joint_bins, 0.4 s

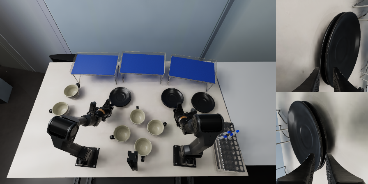R joints 8 95 -6 -6 -45 89, 283 -267 52, 79 7 -60, -60 -5 -80, 17. L joints -15 92 -20 5 -30 -91, 305 162 52, 70 -38 -61, 53 -29 79, 16. Camera -129 -18 986, 50 0 -86, 0 -100 0

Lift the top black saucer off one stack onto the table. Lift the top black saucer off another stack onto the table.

129 144 120 130 120 127 42 125 142 121 124 122 130 40
